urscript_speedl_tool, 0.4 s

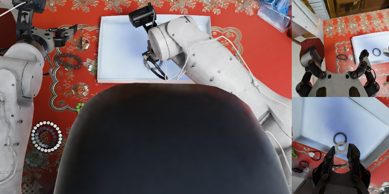R 33 970 441, -14 95 28, 90 0 43, 39. L -247 843 469, 11 56 82, 99 1 -14, 120. Camera 1041, 0 95 30, 100 0 0

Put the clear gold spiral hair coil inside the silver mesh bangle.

speedl(in_tool([-0.014, -0.010, 0.055, 0.00, 0.00, 0.00]), a=5) # right
rq_move(181) # right
speedl(in_tool([0.000, 0.000, 0.000, 0.00, 0.00, 0.00]), a=5) # left
rq_move(0) # left
